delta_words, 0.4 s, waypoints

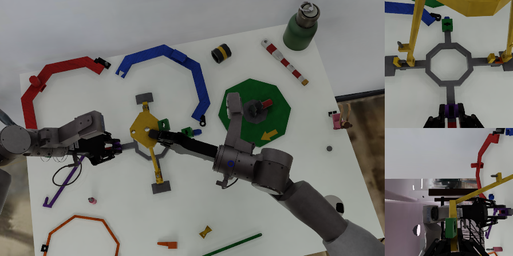R -81 796 244, -95 0 30, 0 100 0, 10. L -188 930 257, 69 71 15, 21 0 -98, 20. Camera 960, 0 95 31, 100 0 0

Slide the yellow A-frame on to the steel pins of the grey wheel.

R left 2 down 1 away 6 tipaway 0 close 10 L close 20
